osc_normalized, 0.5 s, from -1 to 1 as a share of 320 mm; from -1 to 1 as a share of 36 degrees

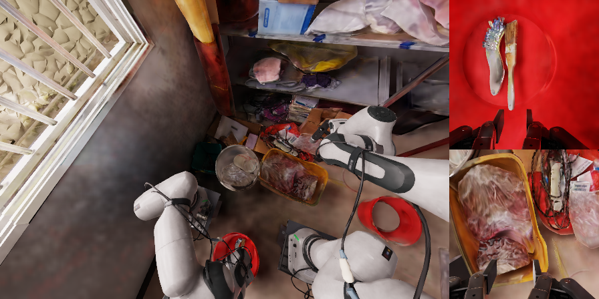R 419 -254 578, -4 7 -100, 90 -42 -7, 49. L -324 -51 155, -2 -2 -100, 10 -100 2, 32. Camera 76 -5 1346, 28 27 -92, 34 -93 -17

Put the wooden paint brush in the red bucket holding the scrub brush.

[0.000, 0.000, 0.000, 0.000, 0.000, 0.000, -0.12, 0.001, -0.001, 0.268, 0.000, 0.003, 0.002, 0.29]
